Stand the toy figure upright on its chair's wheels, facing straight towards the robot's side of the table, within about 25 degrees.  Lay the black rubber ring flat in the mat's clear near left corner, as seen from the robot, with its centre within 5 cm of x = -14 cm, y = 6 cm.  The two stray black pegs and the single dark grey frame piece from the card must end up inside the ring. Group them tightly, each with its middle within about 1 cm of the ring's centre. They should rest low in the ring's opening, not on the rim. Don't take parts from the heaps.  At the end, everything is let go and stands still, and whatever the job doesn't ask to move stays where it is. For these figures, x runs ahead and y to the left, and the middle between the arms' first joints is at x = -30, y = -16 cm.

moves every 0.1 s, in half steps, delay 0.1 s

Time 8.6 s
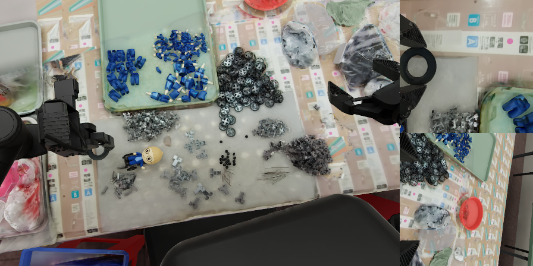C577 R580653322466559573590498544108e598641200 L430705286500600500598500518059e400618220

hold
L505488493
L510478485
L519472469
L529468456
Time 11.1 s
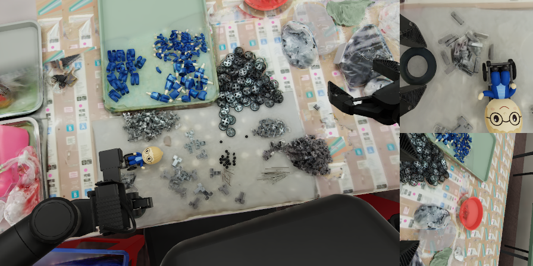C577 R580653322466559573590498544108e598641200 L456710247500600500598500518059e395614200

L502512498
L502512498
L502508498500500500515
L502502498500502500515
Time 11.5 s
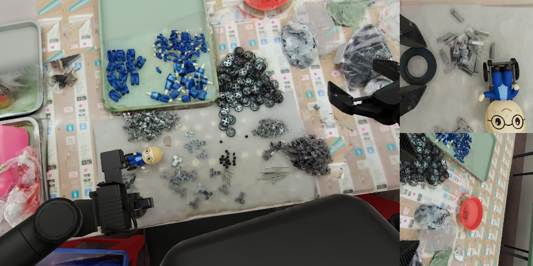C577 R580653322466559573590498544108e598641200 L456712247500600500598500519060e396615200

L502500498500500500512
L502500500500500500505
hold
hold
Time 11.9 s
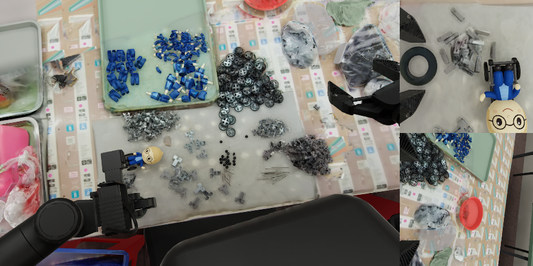C577 R580653322466559573590498544108e598641200 L456712247500600500598500518073e396615200

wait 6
L500490500
L500480502500504500500
L502468511500512500500
L503458521500520502500
L505460531500528502500
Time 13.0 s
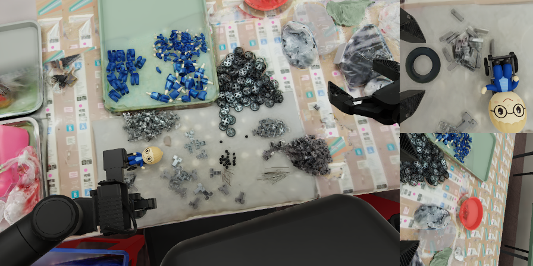C577 R580653322466559573590498544108e598641200 L457708247499600499599501512073e396614202

L508464538498534500500
L508468540498536502500
L508470542500536502500
L510476538498536502500e507494570
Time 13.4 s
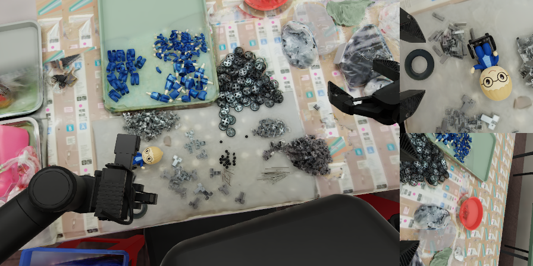C577 R580653322466559573590498544108e598641200 L458700253497600498599502487073e397616211

L506480537498536502500e508486576
L504488539498538502500
L506496539498538502500
L508500538497536504500
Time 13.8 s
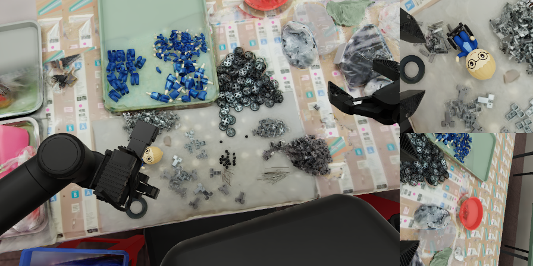C577 R580653322466559573590498544108e598641200 L460697260496600496592502460073e400615224

L509500536497536504500e521480574
L509500534498536502500e521470574
L502498539499538504500
L504500537497538504500
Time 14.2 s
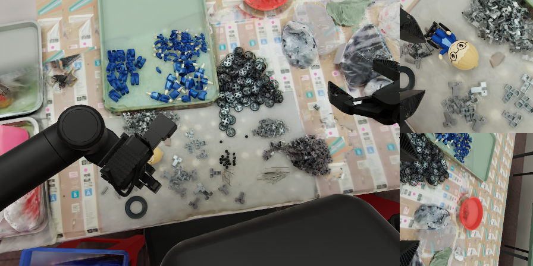C577 R580653322466559573590498544108e598641200 L462698267493600496577503437073e406613238

L509500536496536501500
L509500536498536502500e532476556
L509500536498536502500e524444567
L505496535497536504500
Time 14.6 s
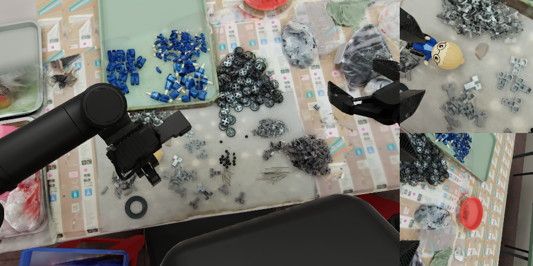C577 R580653322466559573590498544108e598641200 L464699273491599495558501418073e413611249

L503494531499532504500
L505496521500524502500
L504496515500520502500
L504498513498516500500
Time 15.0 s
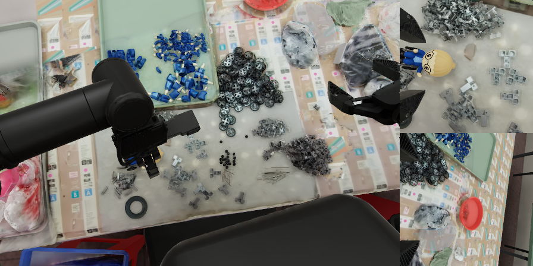C577 R580653322466559573590498544108e598641200 L464698279488599496540501408073e416602258

L504498511498514500500e510458524
L504498511500514500500e512450528
L498498512500512502500
L499500508500510502500
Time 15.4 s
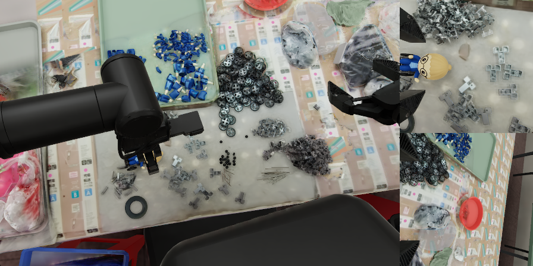C577 R580653322466559573590498544108e598641200 L465698281488599496530500405073e418595262

L503500507500510502500
L504500503500506500500e512470516
Le506474511
L493498503
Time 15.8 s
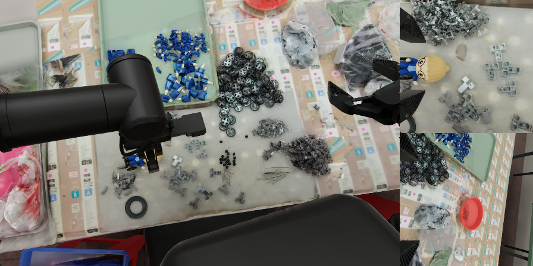C577 R580653322466559573590498544108e598641200 L466698282487599497525500403073e420591264

hold
hold
hold
hold
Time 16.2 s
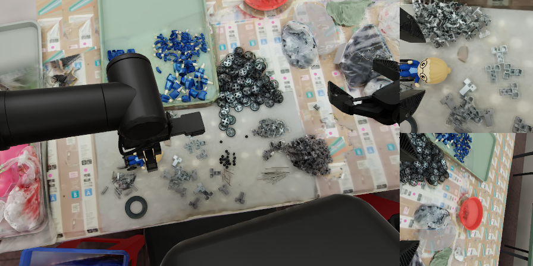C577 R580653322466559573590498544108e598641200 L465698283487599497525501403073e420590265

L503506496
L507510495
L511522496e520492513
L513530494e524490516
L498530500
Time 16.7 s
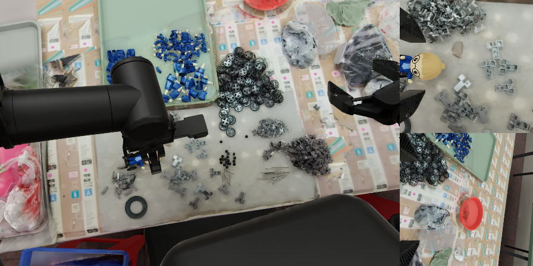C577 R580653322466559573590498544108e598641200 L468701281488599497526500403073e422590266

L494530499
L496524497
L498516498e511494508
L500508500e509490507
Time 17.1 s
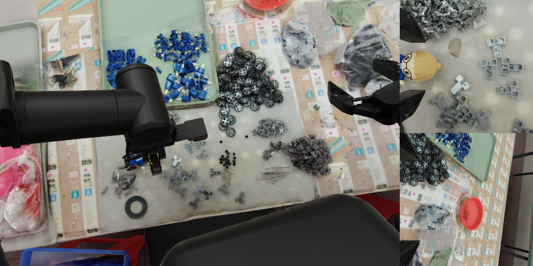C577 R580653322466559573590498544108e598641200 L467706281487599497526500403073e424591267

L495502503
L498500502500500500465
L500500502500500500465
L499500504500500500473
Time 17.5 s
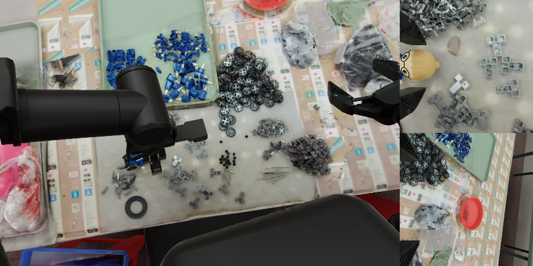C577 R580653322466559573590498544108e598641200 L467707281487599497526500403057e425590268

L499500504500500500491
L500500502500500500494
L500500502500500500493
L500500502500500500494
L500494502502500500504
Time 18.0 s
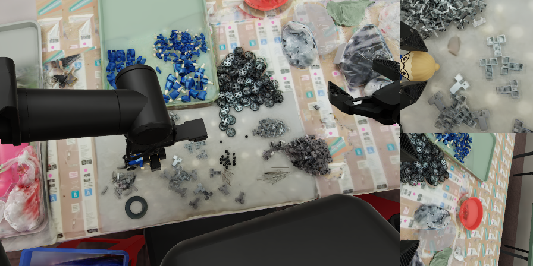C577 R580653322466559573590498544108e598641200 L467707281487599496526500403046e425590268

L500488502
L501466496
L500446498
L502462502e499466506
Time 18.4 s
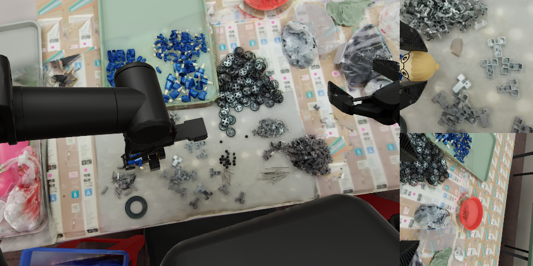C577 R580653322466559573590498544108e598641200 L467703281487599497526500403046e424588268

L502486502e503480505
L496498497
L499500496
L501500496
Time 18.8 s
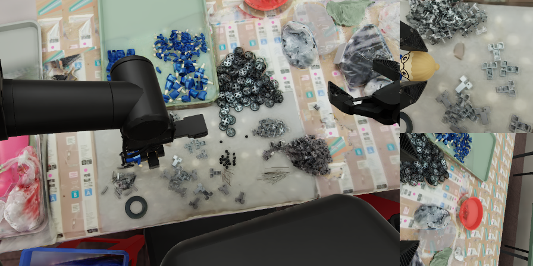C577 R580653322466559573590498544108e598641200 L467700282487599498526501403046e423584268

L501500496
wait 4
L500498498501494496500
L500496500503490492500
L500492502507482483500
L500488500510476477500
L496488501510472475500
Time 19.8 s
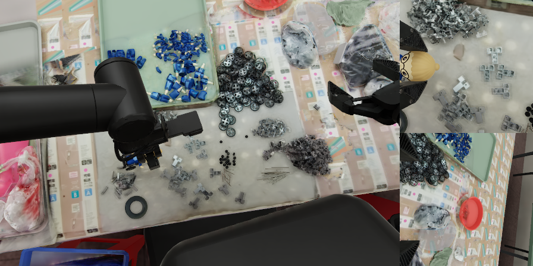C577 R580653322466559573590498544108e598641200 L467698281496600500534501406046e417584263

L500488500510474475500
L498488502514474476500
L500486502514472476500
L498486500514472478500
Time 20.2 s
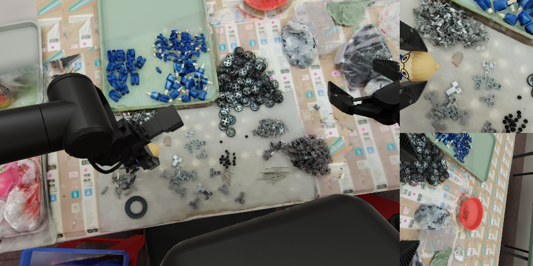C577 R580653322466559573590498544108e598641200 L467696282513599509552501415046e403585250

L498486500516472478500
L498488498518472478500
L496490497517472480500
L497490495517474480500
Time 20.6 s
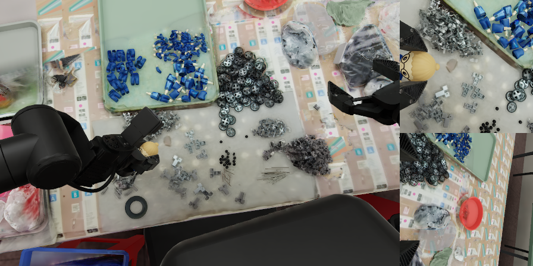C577 R580653322466559573590498544108e598641200 L467693282525594525568501427046e393587234

L497492495517474482500
L497492493519472483500
L497492493519472483500
L496496489519472485500
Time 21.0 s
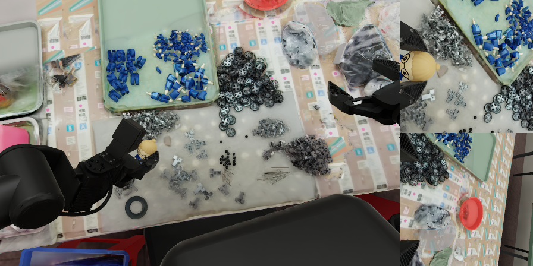C577 R580653322466559573590498544108e598641200 L467690283530585543581501442046e388589220

L495496491521472485500
L498498489520474487500
L496500489520474487500
L498500489522474487500
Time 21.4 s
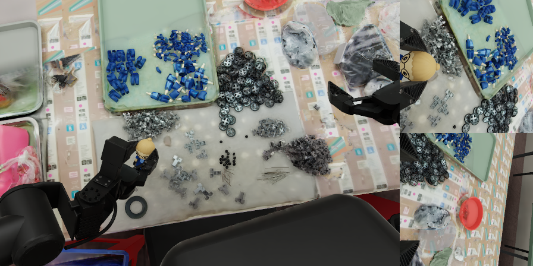C577 R580653322466559573590498544108e598641200 L466688283528573563591500459046e387592210

L494504489522472491500
L498508488522474491500
L502508488524474492500
L498512488521474493500
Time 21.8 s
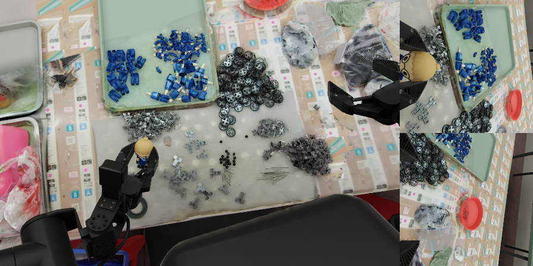C577 R580653322466559573590498544108e598641200 L465687284518558580598500478046e389600210

L502512488521474493500
L499510492525474498500
L501510492525474498500
L499510494524474500500
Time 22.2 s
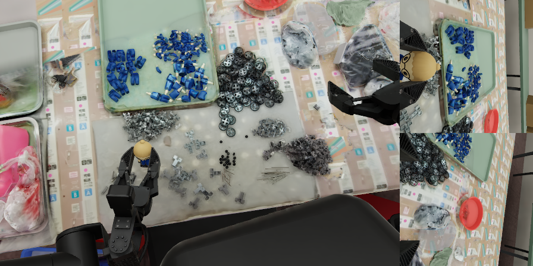C577 R580653322466559573590498544108e598641200 L464688283502541591600499498046e396614213

L501508496526474500500e554574480
L501510496524476500500e554568468
L495514493520476501500
L496512497512486502500
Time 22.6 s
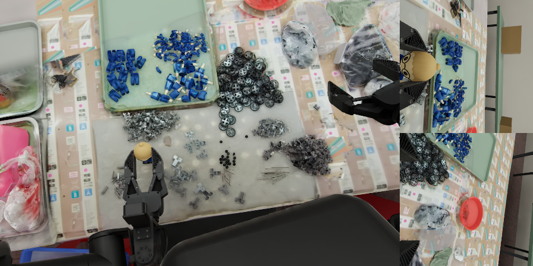C577 R580653322466559573590498544108e598641200 L464689282485524596599499516046e407628211

L500510500506494501500
L496504499e506510473
Le502504472
L494502497
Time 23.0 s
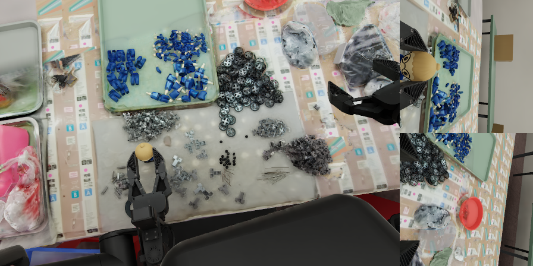C577 R580653322466559573590498544108e598641200 L464690282481520596598498520046e411632209

hold
hold
hold
L498502500
L498506500
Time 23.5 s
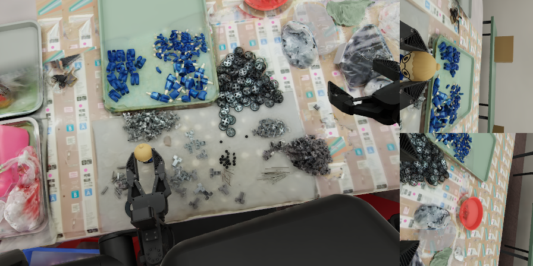C577 R580653322466559573590498544108e598641200 L464690282480520596598498520046e411633207

L500506500
L502506500e505506466
L502508500e507506459
L493512495
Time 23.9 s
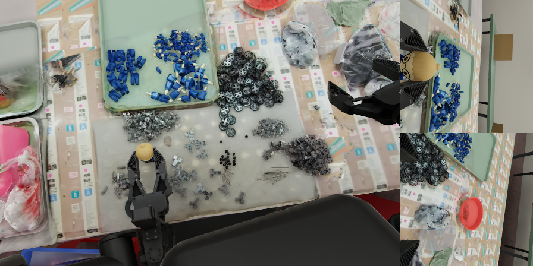C577 R580653322466559573590498544108e598641200 L465691282481519596598498519046e412633205

L496508497
L498508500
L500500500
L500500500
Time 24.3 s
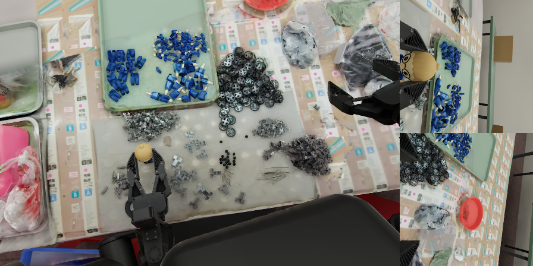C577 R580653322466559573590498544108e598641200 L464692282481519596598498520046e413634202

hold
hold
hold
R502508500498506500460 L498500500500500500532
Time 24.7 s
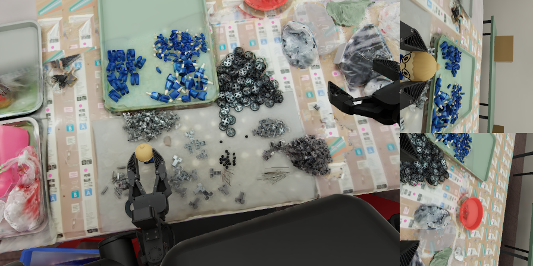C577 R580653322466559573590498544108e597641200 L464692282481520596598498520046e413634202

R502518498496512501460 L498500500502500500532
R500530498491524503460 L500500500500500500526
R502542498487532504463 L500502500500500500510e506504475
R496542501489534506480 L504484490e498496463
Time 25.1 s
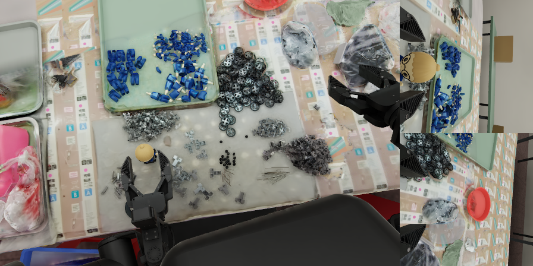C577 R582659321476563574595500531067e592643201 L464692282481519596598498520076e413634201

R498544502489536504489 L499472478
R494540501489530504500e442518523 L498452473
R494536501489526504500e477508521 L494438471
R502528500491522503500 L496444473498502500500e470466457
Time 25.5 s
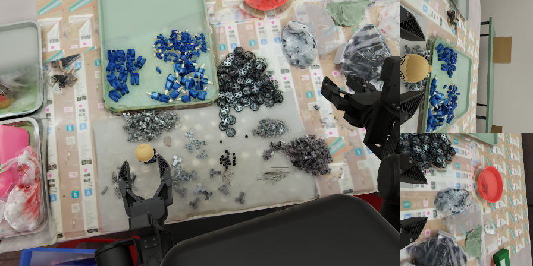C577 R582668321492569572600504508053e581647205 L464685278480519596598498521078e409630196

R514528498491526503500 L478454482496506499500e462454456
R514534498491526503500 L452456486496506499500
R516534501491526503500 L443456491496506501500
R510534500489524502500 L446456494494506499500
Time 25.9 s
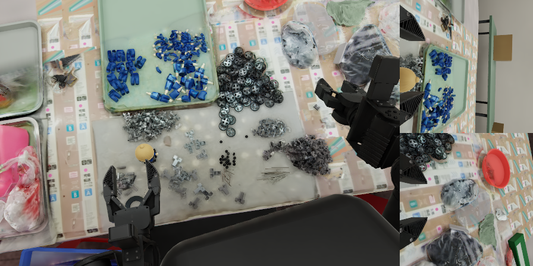C577 R583674320503573568599505490053e581647207 L457676274483522596598499517078e401620190

R506532501491524503500 L444456497494506499500
R504534501491524503500 L444456497496508501500
R498522498494514501500 L466472499
R498522500494512501500 L466472499498506500500
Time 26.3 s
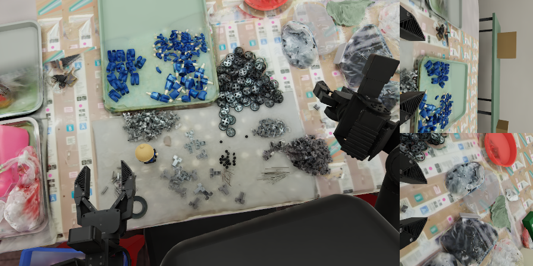C577 R585680320513577562596505473053e580648208 L446668273487526596599500514078e392604189

R502526500493520503500e505500505 L456464499496506499500
R500534500491522503500e505500507 L440456497496506501500
R498524498494512501500 L466472499498506502500
R498522500493514503500 L466472499498506502500
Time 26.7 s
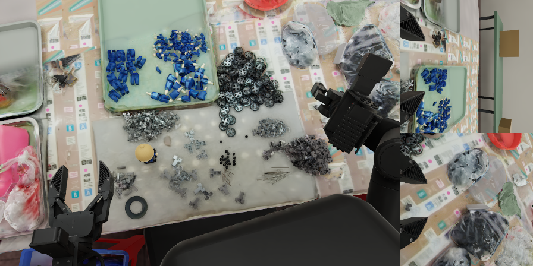C577 R585685320520580556592504461053e580648209 L436661272489529595599500511078e387589188

R504526499493522503500e496502512 L456464499496508499500
R498532500491522503500e500502514 L442458497496508501500
R498522500494512501500 L468472499498506502500
R498520502496514501500 L468474499496506501500
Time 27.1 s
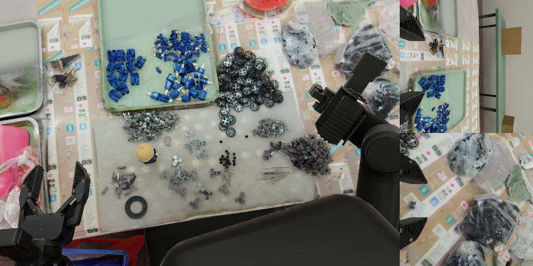C577 R586690319526583549586503448053e579648211 L427655271493532594600500508078e386574187

R502524500494520501500e502502514 L460468498496508499500
R496528499491518503500e509502518 L454464497496508501500
R500520500494512501500 L468474497496508501500
R500524502496510501500 L480480499498506502500
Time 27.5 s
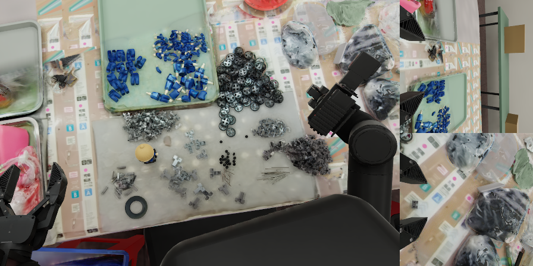C577 R586695319531585542579501438053e580649214 L418649270496535593600500505078e387562188

R500528500498510502500e517498507 L486486500
R498526500498508502500e529496507 L490488500
R503524496496506499500 L492490501498506500500e503478517
R500520498496504499500 L496492501498506500500e501482516
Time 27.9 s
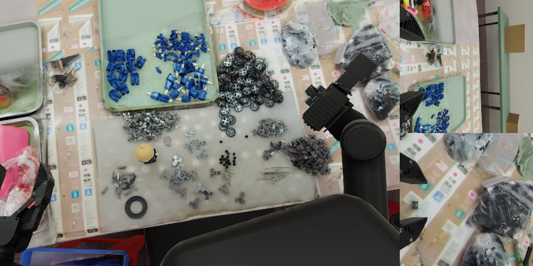C577 R587700319533586538574501433053e582649215 L414646270496536593600500504078e388556189

R500514500e529496507 L502496502
R498512502e541492507 L506500503
R502514498 L508500503
R501516496 L508500503
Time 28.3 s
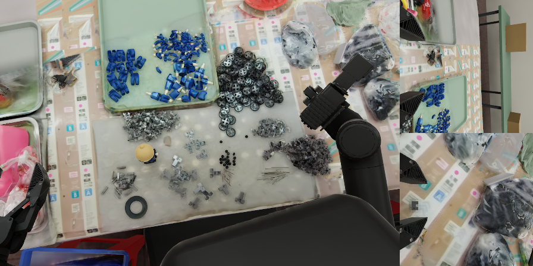C577 R587702319534587537573501432053e586648217 L413646270497537593600500503078e389554190

R500512498e528494502 L508500503
R502508498e528494504 L508500503
R503504496 L506500501
R501502496
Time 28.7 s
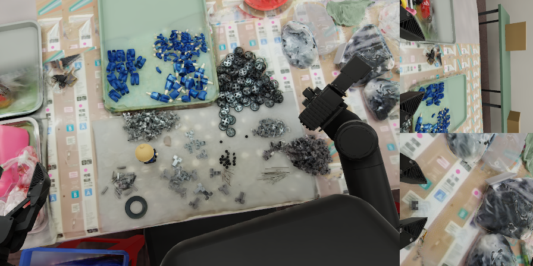C577 R587704319534587537573500432053e590647217 L413646270498537593600500502078e389554190

hold
hold
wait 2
R500506500500502500481
R500510500500502500481
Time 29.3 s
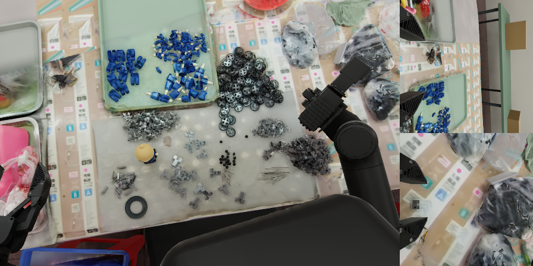C577 R587705319534587536573500432050e590647217 L413646270499537593600500501078e389554190

R498514498500500500486
R496514499500498500495e524494504
R496516497e528492504
R500510498
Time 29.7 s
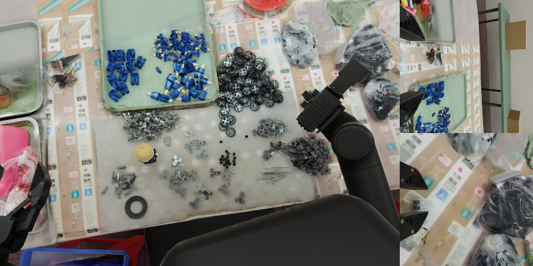C577 R587707319534587536573500431035e592647217 L413646270499537593600500501078e389554190

R498510498
R498512498
R500512498
R500510498e517494505
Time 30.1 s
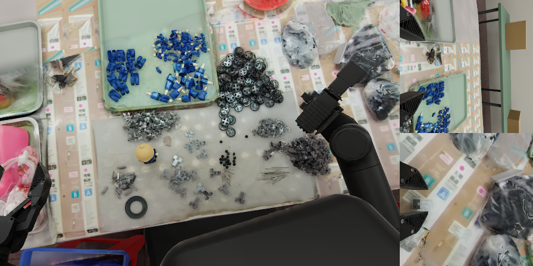C577 R587709318534587536573500432035e593646217 L413646270499537593600500501078e389554190

R498508500e519494507
R500510500
R498510500
R500500500
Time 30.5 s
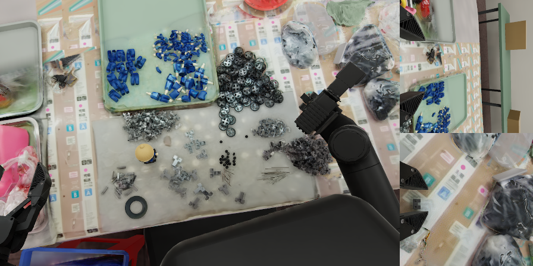C577 R587710318534586537573500432035e596645218 L413646270499537593600500501078e389554190

R500500500
hold
hold
R500500500
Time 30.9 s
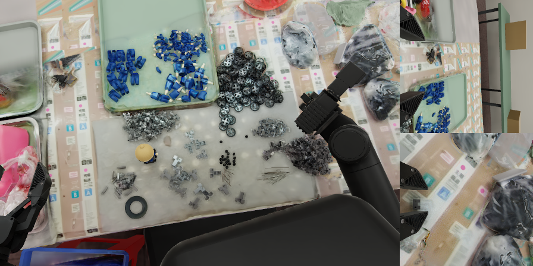C577 R587710318534587537573500432035e596645218 L413646270499537593600500501078e389554190

R500498500
R500498500500500500465
R500498502502500500465
R500500500502500500475
R500500500500500500486
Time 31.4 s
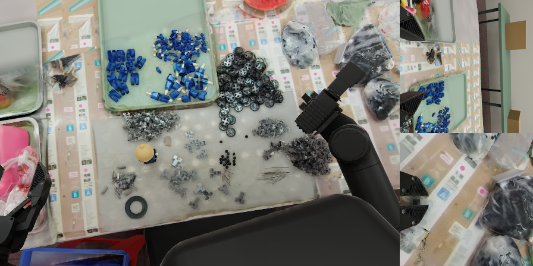C577 R587709318534586537573500432015e596645218 L413646270499537593600500501078e389554190

R500500500500500500486
R500500500500500500486
R500496500
R500490500
R500460500
R502434500
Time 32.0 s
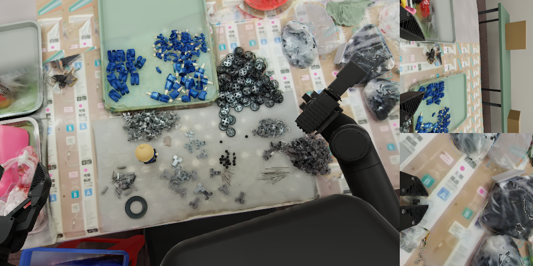C577 R587708318534587536573500432015e596645218 L413646270499537593600500501078e389554190

R501452504
R501482504
hold
hold
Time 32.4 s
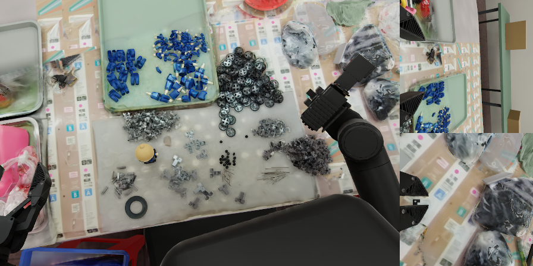C577 R587701318534587537573500432015e597645218 L413646270499537593600500501078e389554190

R492492497500496500490
R487488494500492500490
R470476483500480500490
R455466475500470500490
R446462469500464498490
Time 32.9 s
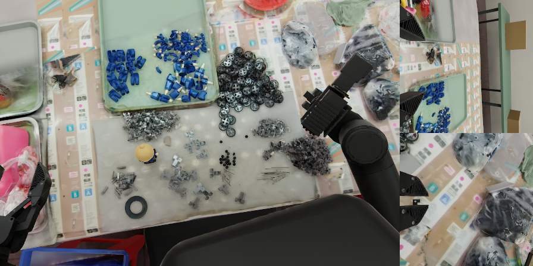C577 R582697316530587540580501440015e600644217 L413646270499537593600500501078e389554190

R444462467500462498490
R443472467500462500490
R443482467500462500490
R441498464500462500490e515490484
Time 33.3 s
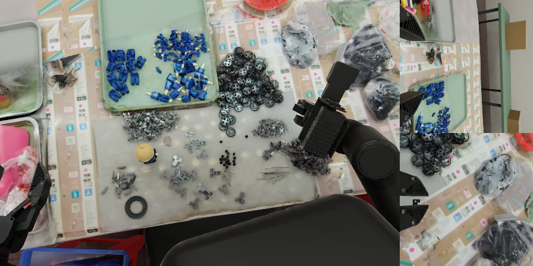C577 R571690310519586547593500463015e606640214 L413646270499537593600500501078e389554190

R441506464500460500490e512492486
R441508464498462500490
R441506466498462500490
R439508466500462500490
